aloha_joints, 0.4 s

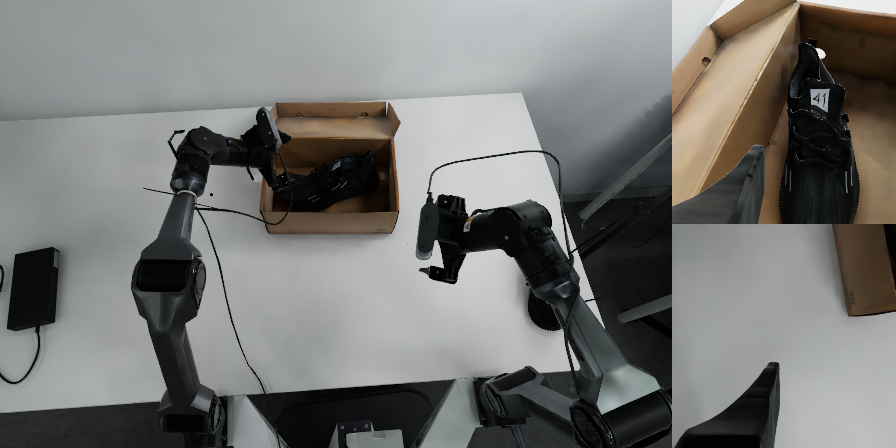R joints 18 70 -71 16 71 -64, 261 -160 257, 29 31 -91, 95 -24 22, 100. L joints -8 122 -113 -52 66 87, 503 98 203, 27 -73 -62, -96 -27 -9, 99. Camera -28 33 963, 43 -3 -90, -7 -100 0
[-0.132, 2.125, -1.978, -0.911, 1.155, 1.517, 0.99, 0.308, 1.227, -1.241, 0.272, 1.243, -1.112, 1.00]

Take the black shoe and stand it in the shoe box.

done
